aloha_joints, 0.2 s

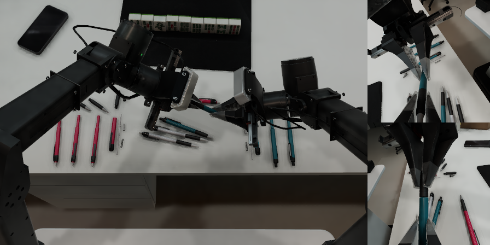R joints 12 101 55 -13 -67 -48, 317 -74 123, 2 94 -33, 99 -7 -14, 11. L joints -28 110 84 -38 50 78, 324 -20 153, -13 -82 -56, -91 33 -26, 10. Camera 0 1 850, 37 0 -93, 0 -100 0
[-0.496, 1.918, 1.472, -0.668, 0.881, 1.358, 0.11, 0.217, 1.759, 0.967, -0.222, -1.164, -0.839, 0.12]

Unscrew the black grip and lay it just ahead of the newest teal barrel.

[-0.478, 1.919, 1.494, -0.719, 0.888, 0.987, 0.00, 0.217, 1.759, 0.967, -0.222, -1.164, -0.840, 0.00]
